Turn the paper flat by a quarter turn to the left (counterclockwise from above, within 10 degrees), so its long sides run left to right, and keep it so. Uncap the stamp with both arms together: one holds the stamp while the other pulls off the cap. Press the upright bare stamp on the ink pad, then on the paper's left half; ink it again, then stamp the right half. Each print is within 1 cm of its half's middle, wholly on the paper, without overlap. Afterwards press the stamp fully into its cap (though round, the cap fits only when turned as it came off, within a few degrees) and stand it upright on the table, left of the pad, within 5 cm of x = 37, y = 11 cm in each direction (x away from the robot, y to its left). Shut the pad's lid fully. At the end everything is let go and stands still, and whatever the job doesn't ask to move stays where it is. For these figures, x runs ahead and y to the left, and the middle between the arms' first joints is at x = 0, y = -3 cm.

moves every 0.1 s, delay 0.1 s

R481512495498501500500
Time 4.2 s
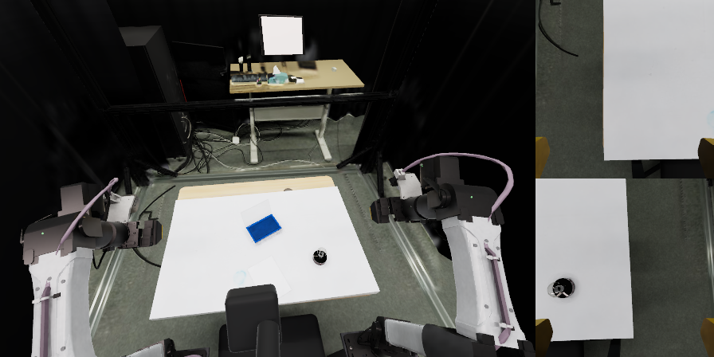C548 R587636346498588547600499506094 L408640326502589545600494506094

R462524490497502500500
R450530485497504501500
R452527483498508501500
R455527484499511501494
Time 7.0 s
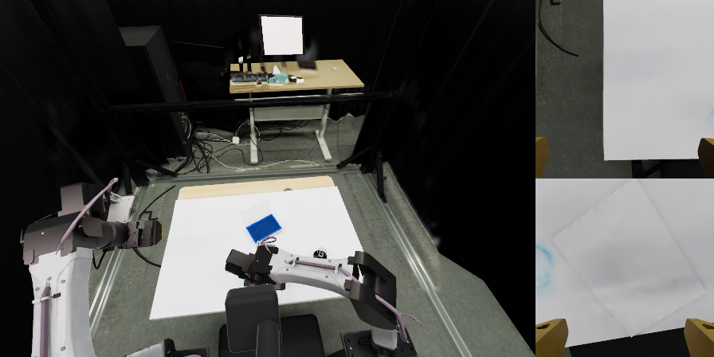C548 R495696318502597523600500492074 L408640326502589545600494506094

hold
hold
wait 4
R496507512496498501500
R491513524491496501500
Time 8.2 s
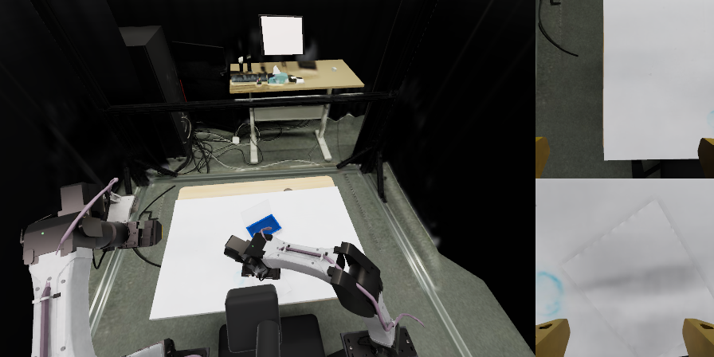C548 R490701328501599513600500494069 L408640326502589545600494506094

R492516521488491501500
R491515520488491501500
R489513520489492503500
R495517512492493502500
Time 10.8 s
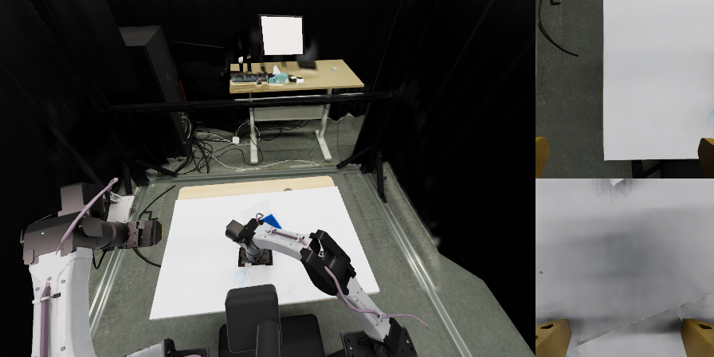C548 R485716338499600498600501507069 L408640326502589545600494506094

R507508484498472497500
R509508485498470497500
R511508486498469497500
R511508485498468497500
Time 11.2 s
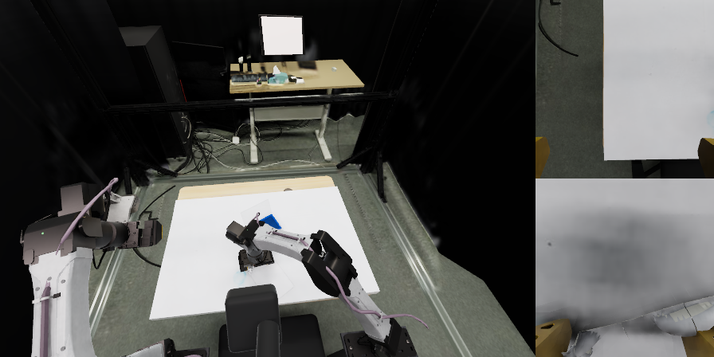C548 R485715336500600498595501531069 L408640326502589545600494506094

R511508485498467497500
R512508485498467497500
R512508485498467497500
R513508485498467497500
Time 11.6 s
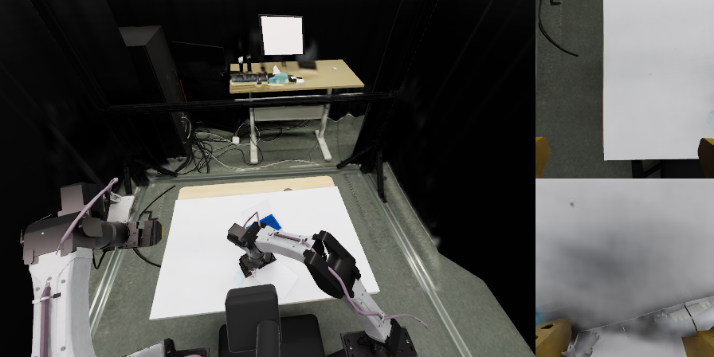C548 R486715334500600498583501556069 L408640326502589545600494506094

R513508485498467497500
R513508486498467497500
R514508486497467497500
R514508486497467497500
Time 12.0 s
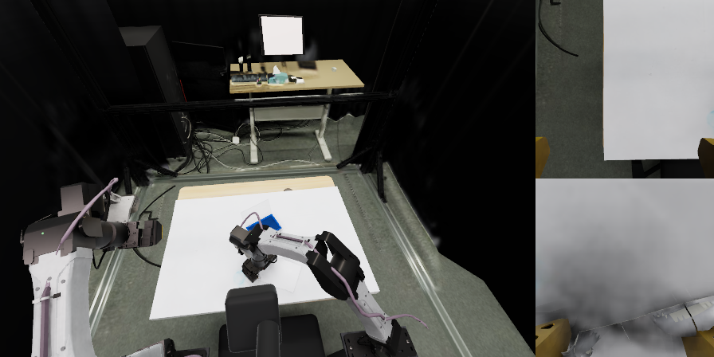C548 R487716332502600500560499580069 L408640326502589545600494506094

R515508487497467497500
R515507488497467498500
R515508488497468498500
R515507488497468498500
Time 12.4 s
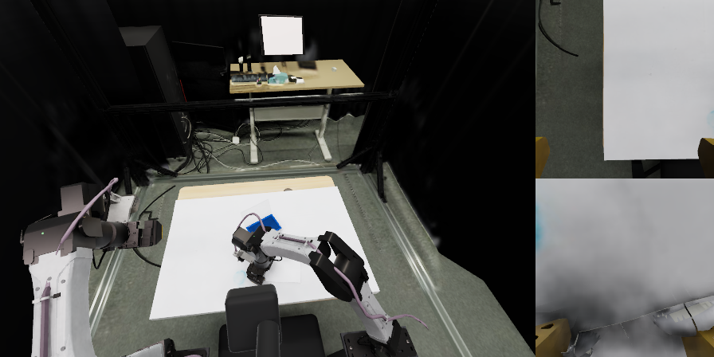C548 R489716331502600501535499594069 L408640326502589545600494506094

R516508489496468497500
R516507489496467497500
R515507490496467497500
R514507491497467497500
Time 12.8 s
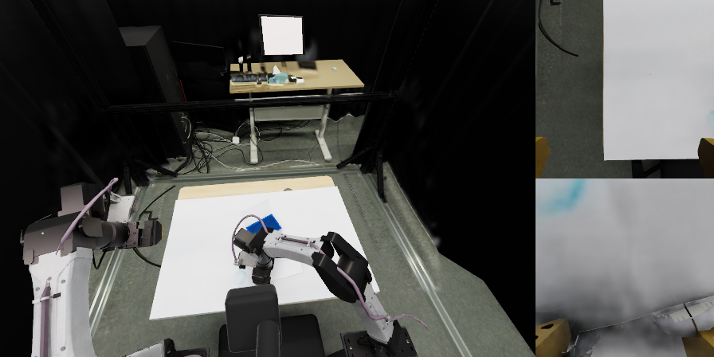C548 R490716330502600501510499599069 L408640326502589545600494506094

R514507492497468497500
R510503493497477498500
R506499494497486499500
R504496494497495499500
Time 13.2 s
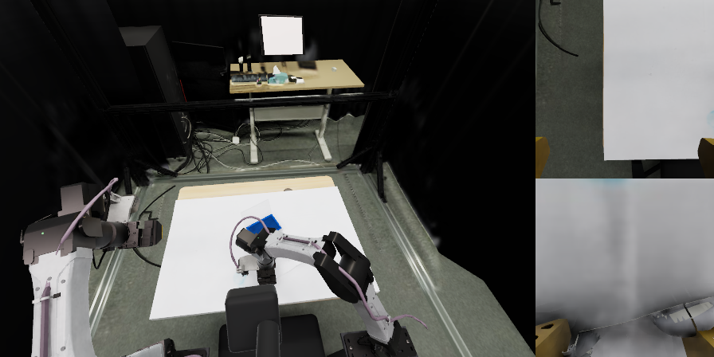C548 R491716329503600502488499599069 L408640326502589545600494506094

R502492495498500500500
R501488495498503500500
R499483496498504501500
R499470499499506502500
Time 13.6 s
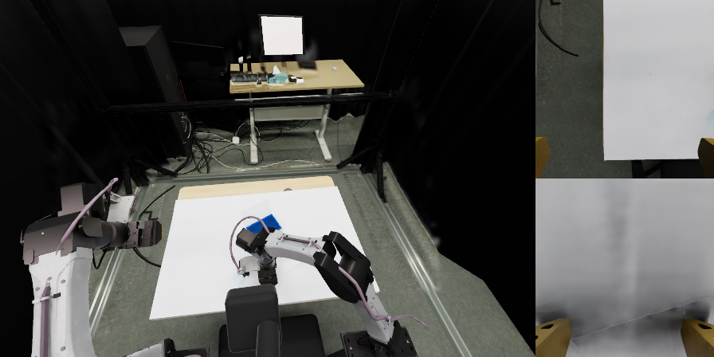C548 R493715328507600499488502599069 L408640326502589545600494506094

R497457502500506504500
R503455511502515508500
R510456520504523511500
R519460524504529512500
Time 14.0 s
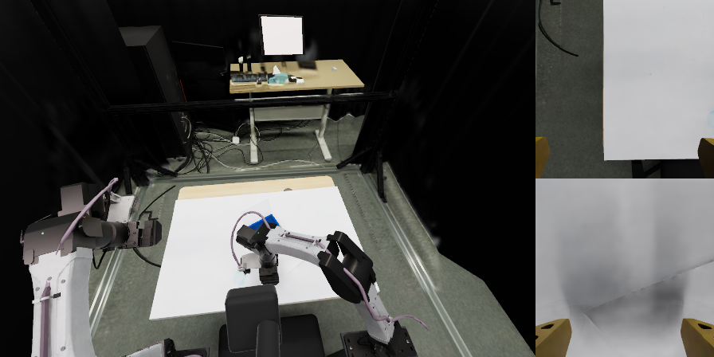C548 R496705332504600500503500600069 L408640326502589545600494506094

R525468521502531510500
R527476516500532509500
R526479515500532509500
R517482508500523508500
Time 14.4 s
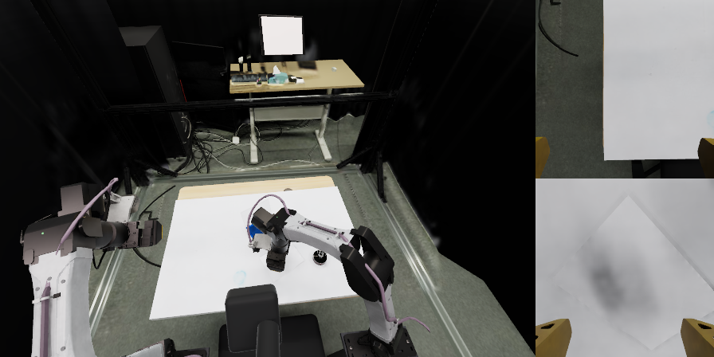C548 R505700340499600501531499595069 L408640326502589545600494506094

R507485502500513506500
R500489497500506505500
R498491495500503504500
R498491495500502504500
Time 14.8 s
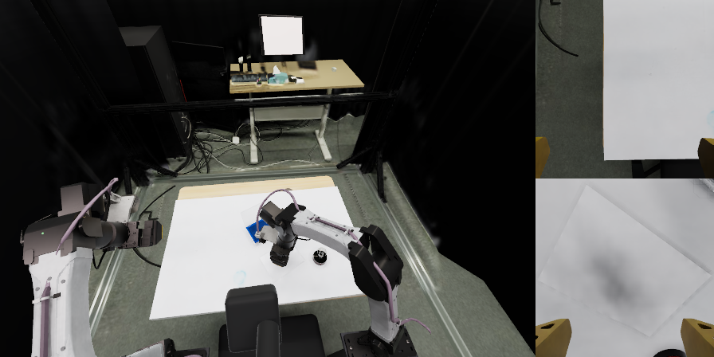C548 R507699342497600502541500591069 L408640326502589545600494506094

R498490495500501504500
R498491496500501503500
R498494498
R500498498
